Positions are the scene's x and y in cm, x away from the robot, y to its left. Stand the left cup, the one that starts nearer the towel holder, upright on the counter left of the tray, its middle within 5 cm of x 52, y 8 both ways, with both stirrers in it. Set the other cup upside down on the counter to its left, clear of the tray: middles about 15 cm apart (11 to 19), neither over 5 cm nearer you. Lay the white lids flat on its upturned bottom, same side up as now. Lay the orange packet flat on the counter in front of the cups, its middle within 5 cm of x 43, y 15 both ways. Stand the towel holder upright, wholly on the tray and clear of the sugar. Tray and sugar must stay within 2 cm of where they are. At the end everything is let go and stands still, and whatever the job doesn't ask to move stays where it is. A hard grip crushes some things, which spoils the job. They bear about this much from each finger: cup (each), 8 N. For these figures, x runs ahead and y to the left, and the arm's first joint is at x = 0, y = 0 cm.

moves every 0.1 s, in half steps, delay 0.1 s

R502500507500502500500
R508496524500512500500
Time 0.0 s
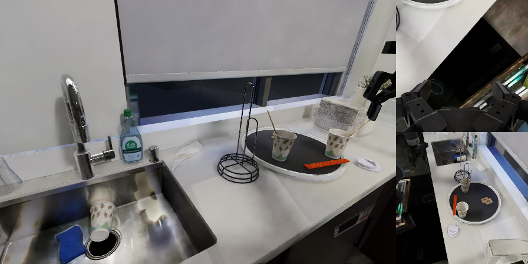C523 R608532350501600501594500467085

R518494549500524500500
R531490582500542500500
R547490615500558500500
R563492648500574500500
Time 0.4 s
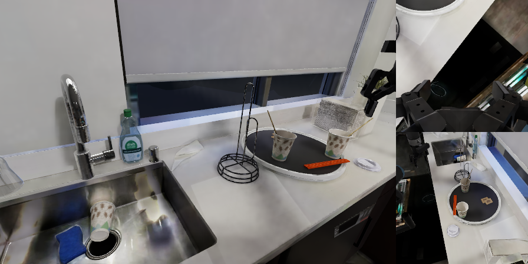C523 R610532355501600501591500458085

R581496676499586501500
R600504696499598501500
R620516711499606501500
R638528720500614500500
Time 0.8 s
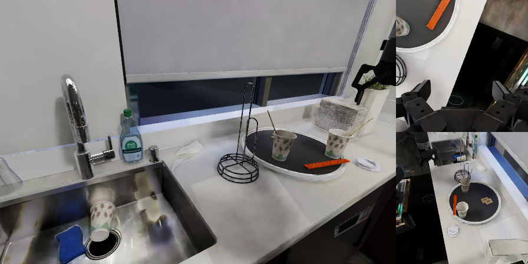C523 R619531375500600500572500430085

R612528671500588500500
R623538671500590500500
R636550669500592500500
R655562675500598500500
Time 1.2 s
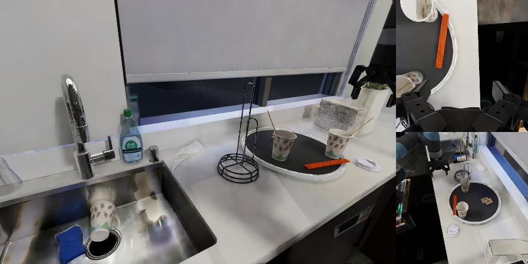C523 R633534399500600500537500407085

R667574676499602501500
R670582664499600501500
R664584646499592501500
R648580623500582500500
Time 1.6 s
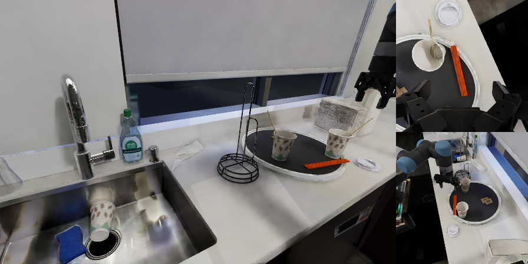C523 R652542419500600500497500400085

R624570596500566500500
R593554568500548500500
R562538542500532500500
R535524524500518500500
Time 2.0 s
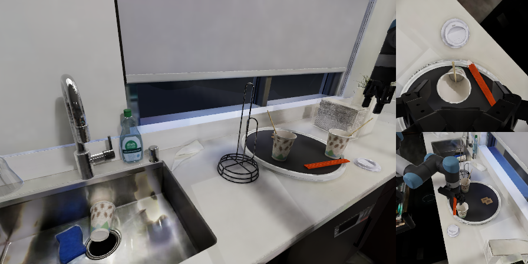C523 R667550432500600500468500405085

R519514512500510500500
R509508505
R504506501
R503504500
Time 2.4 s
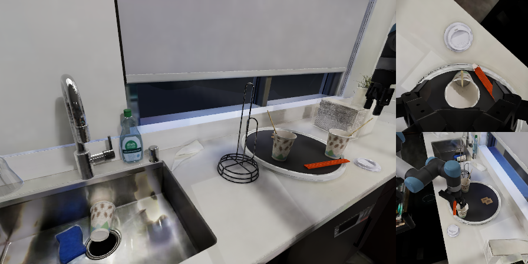C523 R671552434500600500463500407085

hold
hold
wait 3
R499510499499498501460
R499520499499498501460
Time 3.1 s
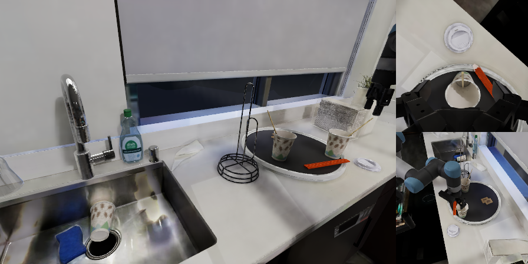C523 R671552434500600500462500407085

R500528500500498500460
R501532499
R501532499500498500460
R501530499500498500475
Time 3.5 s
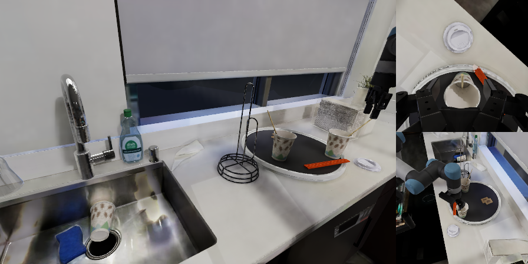C523 R671555434500600500463500407054

R501524499500498500490
R500522500500498500491
R500520500500498500495
R500520500
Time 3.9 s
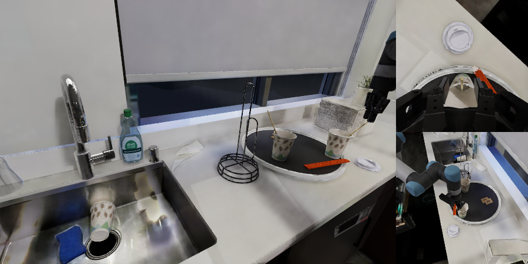C523 R671558434500600500463500407036

R500518500
R499518499
R500516497
R501514499
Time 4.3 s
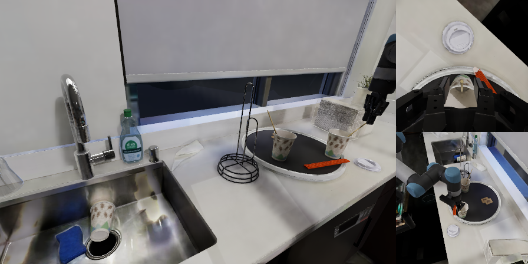C523 R671560434500600500464500407036

R501512499
R500512500
R500510500
R500510500
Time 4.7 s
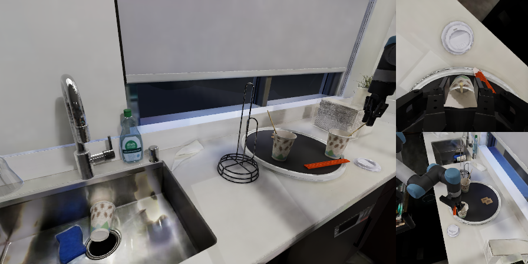C523 R671562434500600500464500407036

R500508500
R500508500
R500508500
R500508500
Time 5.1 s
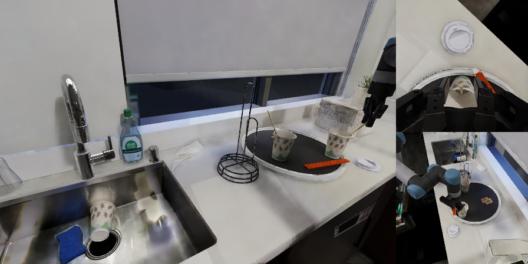C523 R671563434500600500464500407036

R500510500
R500510500
R500510500
R500508500
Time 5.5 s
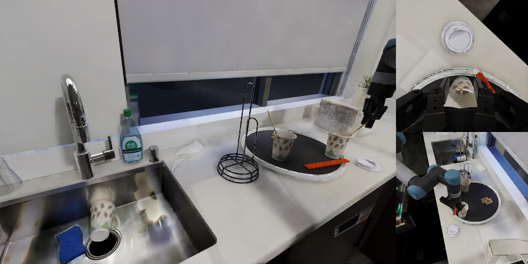C523 R671564434500600500464500407036

R499506499
R499504499
hold
hold
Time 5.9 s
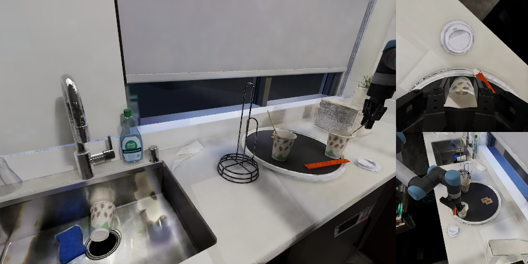C523 R671565434500600500464500407036

hold
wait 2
R500498500500498500464
R500498500500498500464
R500498500500498500464
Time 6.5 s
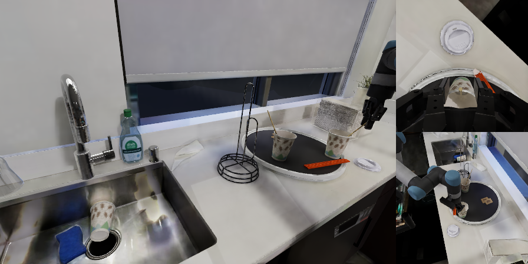C523 R671565434500600500464500407036

hold
R500498500500500500473
R500498500500500500488
hold
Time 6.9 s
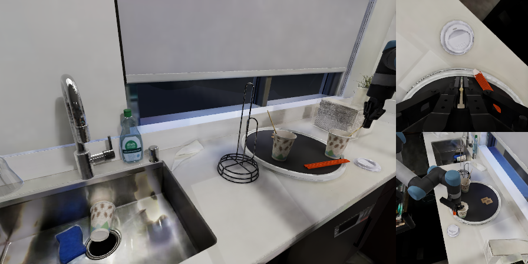C523 R671565434500600500465500406004

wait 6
R514478496
R526454492
R539418487
R549390482
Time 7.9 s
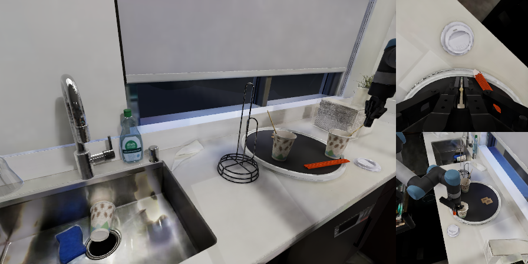C523 R672563433500600500465500406004

R542366484
R535350486
R522346490
R514346494
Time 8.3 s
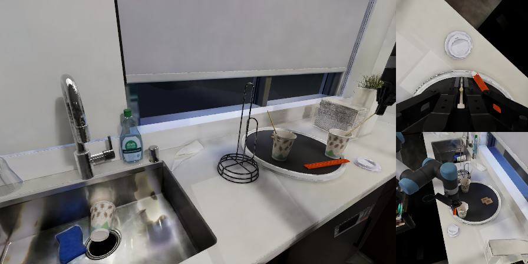C523 R677548432500600500465500406004

R507384495
R504422496
R503456497
R501480499
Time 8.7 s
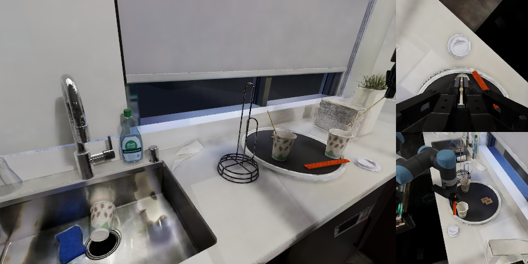C523 R678533431500600500465500406004

R501492499
hold
hold
hold
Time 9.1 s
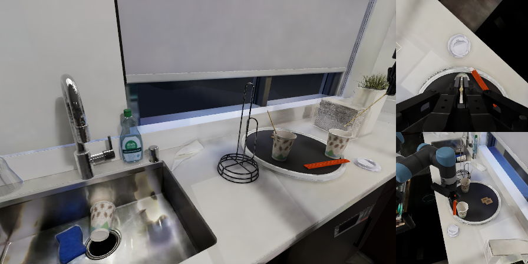C523 R678531431500600500465500406004

hold
R490502505501494499496
R461502516503478494496
R418500531505454488496
R366496546509426481496
R313490557513400474496
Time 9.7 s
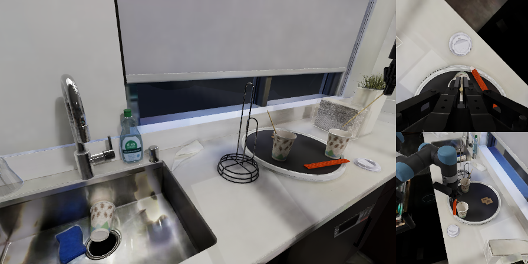C523 R675531433502600501473501404004

R265486560515378468496
R304488547513400474496
R278484539514390470496
R259478528514384467496
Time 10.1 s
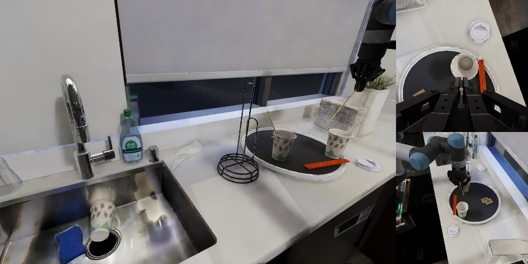C523 R652530440511599509516507402004

R233474518516374461496
R285478508513400468496
R285476497513402468496
R298476487514410470496
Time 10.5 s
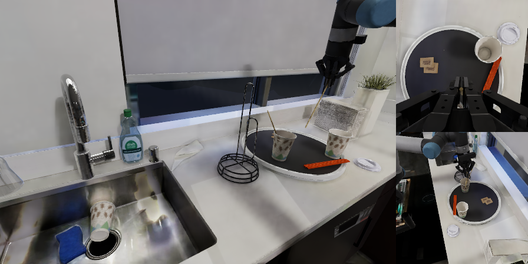C523 R624527443517596522560507421004

R312478481513418471496
R348480481510432477496
R394486483506454484496
R436492488504472490496
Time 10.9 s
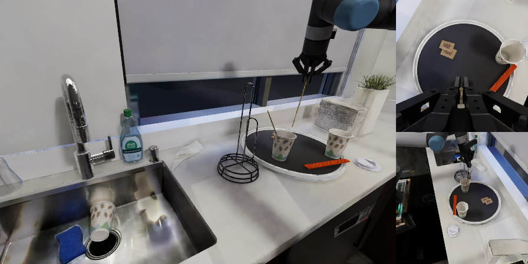C523 R602525441519593533584502446004

R466496493503486494496
R483498495501494499496
R490498496
R494498497
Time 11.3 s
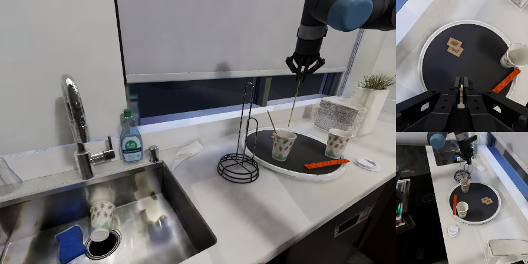C523 R596524441519592535588500453004

R497500497
hold
hold
hold
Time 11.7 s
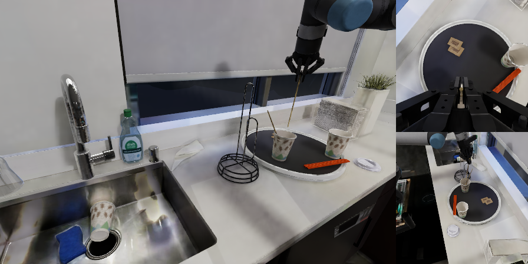C523 R596524440519592536589500453004

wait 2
R500518503
R498566509
R498628511
R498682509
R499706501
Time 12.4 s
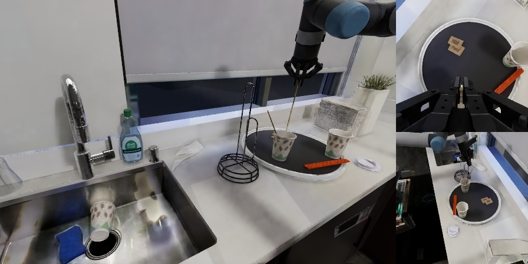C523 R596530441518591536589501453004

R500684494
R500634492
R501586493
R500548494
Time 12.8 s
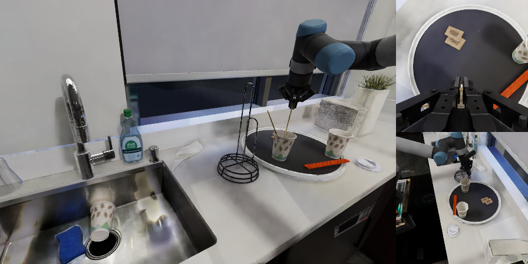C523 R595551441518591536588501453004

R500526497
R500516500
R500510500
R499508501
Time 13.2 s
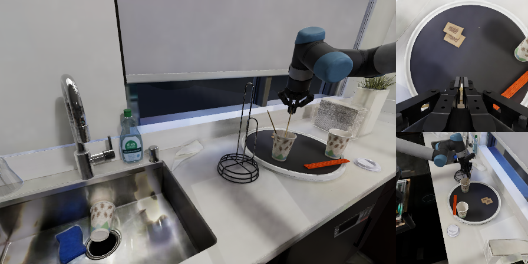C523 R596555440518591536588501453004

R499504501
hold
hold
hold
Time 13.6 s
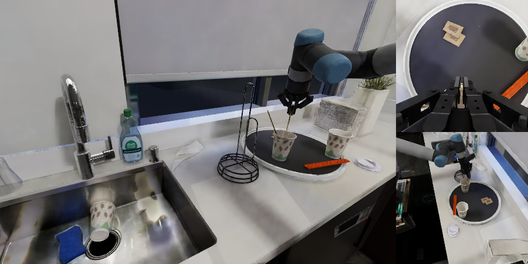C523 R595556440518592536588500453004

hold
R501496501
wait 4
R501500499500500500535
R501500499500500500535
R501500499500500500535
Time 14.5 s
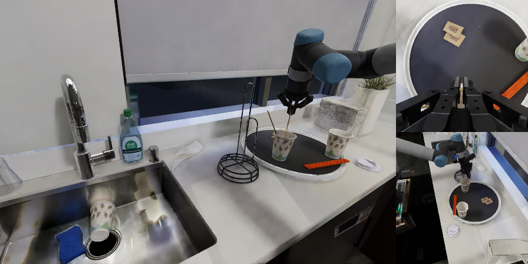C523 R595556440518592536588500453004

R501500499500500500535
R501500499500500500529
R500500500500500500514
hold
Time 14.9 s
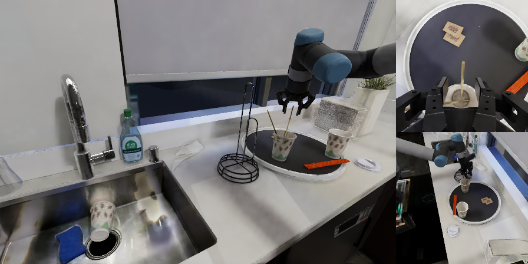C523 R595556440518592536588500453039

hold
hold
hold
hold
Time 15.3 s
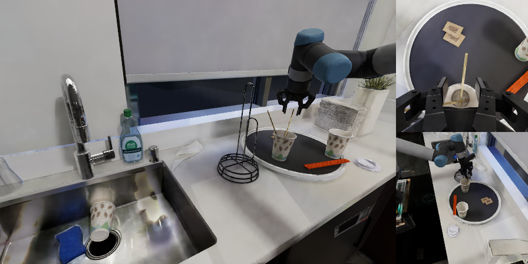C523 R595556440518592536588500453039

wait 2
R500478500
R500458500
R501426496
R502398491
R506388478
R508384467
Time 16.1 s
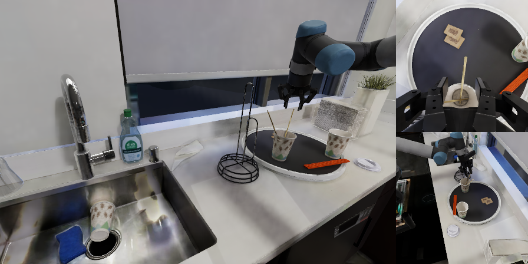C523 R596549440519592536588500453039

R508410470
R507438477
R505464486
R503480494
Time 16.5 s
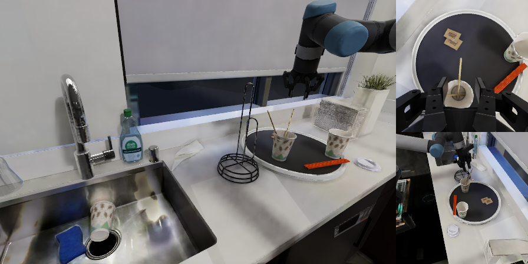C523 R596538437519592536588500453039

R501490496
R501494499
hold
hold
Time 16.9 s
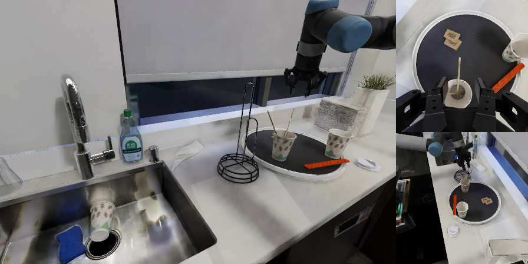C523 R597536436519592536588500453039

hold
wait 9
R510520498497506503500
R537562495492522509500
R577624486484544521500
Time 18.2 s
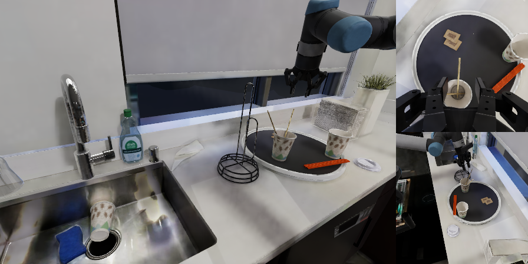C523 R597536436518592535588501453039

R619686470476572532500
R650736447468594541500
R625694451473580535500
R628704433471590535500
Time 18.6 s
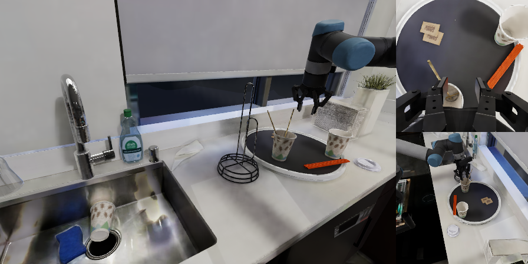C523 R609556433515596523573505432039

R620698418471592535500
R610688411470590533500
R589654419475576528500
R561606442483554519500
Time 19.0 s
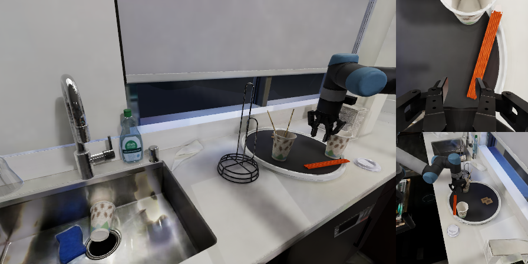C523 R624580425506600507543504410039

R535562464489532512500
R517532481495518506500
R508514491497508503500
R504506496
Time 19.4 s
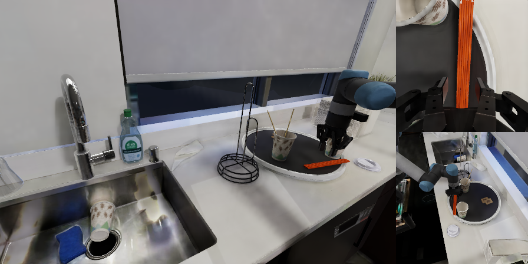C523 R629589419500600501526500404039

R503502497
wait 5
R499508501
R499518501
R499526501
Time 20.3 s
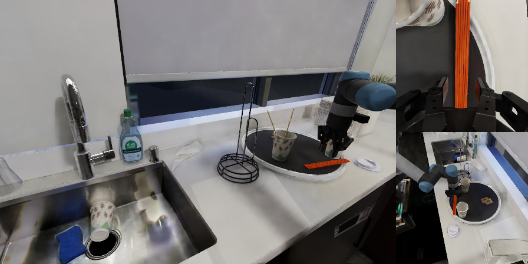C523 R630590418500600500525500403039

R499530501
R497530500
R497530500
R499528499
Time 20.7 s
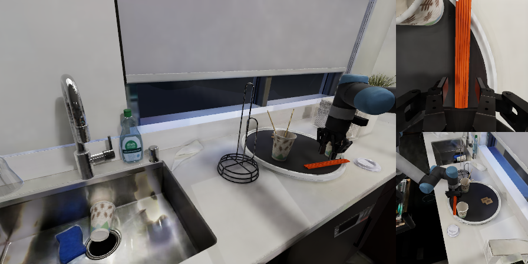C523 R630593419500600500525500403039

R497526500
R497524500
R499522501
R499520501
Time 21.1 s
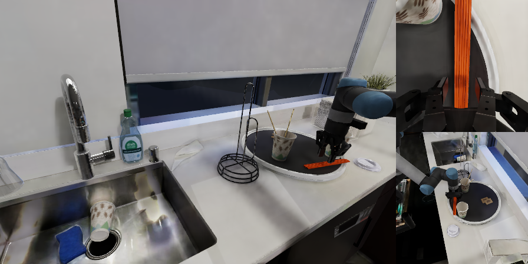C523 R630596419500600500525500403039

R499518501
R499516499
R499514499
R499514499
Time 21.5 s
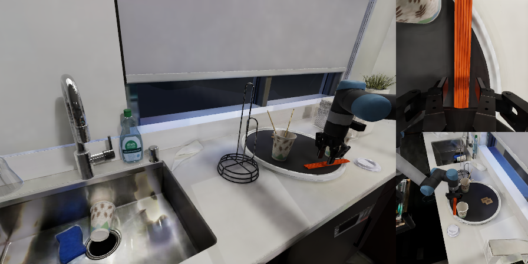C523 R630598419500600500525500403039

R499512501
R499512501
R499510501
R499510501
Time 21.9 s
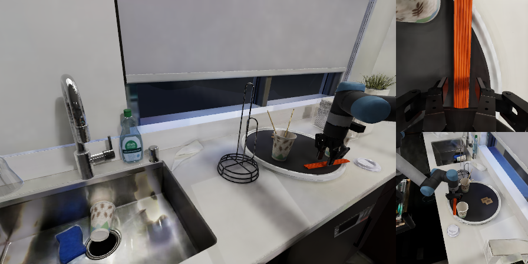C523 R630599419500600500525500403039

R497510500
R499510499
R499510499
R499512499
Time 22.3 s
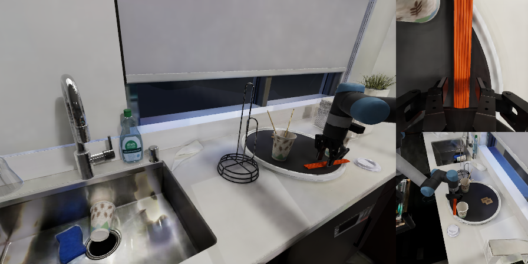C523 R630600419500600500525500403039

R499512501
R499512501
R499508501
R499506501
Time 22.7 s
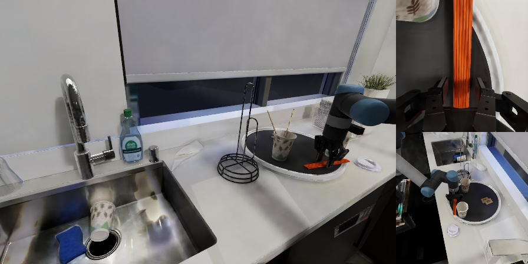C523 R630602419500600500525500403039

R497504500
hold
hold
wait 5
R503500500500502500461
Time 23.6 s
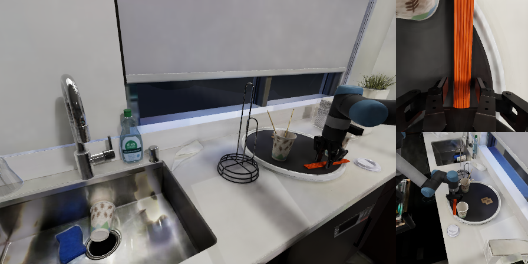C523 R630602419500600500525500403039

R503500500500502500461
R503500500500502500461
hold
R501500501500500500469
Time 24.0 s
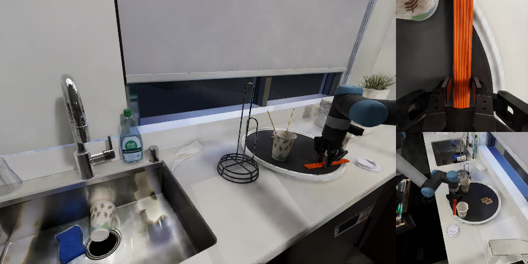C523 R630602419500600500525500403027

R500500500500500500478
R500500500500500500478
R500500500500500500478
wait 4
R501480499
R501458496
R502428489
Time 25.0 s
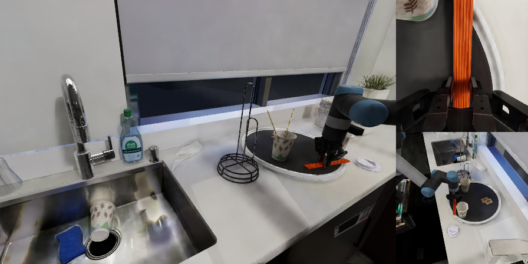C523 R630602418500600500524500403022

R503402481
R504386469
R504376457
R503378449
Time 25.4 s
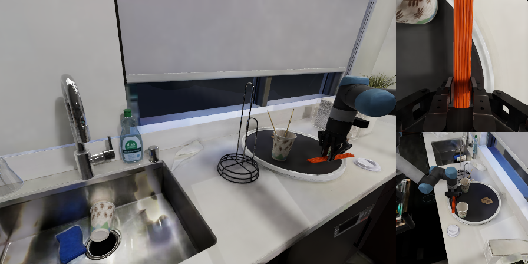C523 R630592416500600500524500403022

R504382445
R504412457
R503440470
R502464483
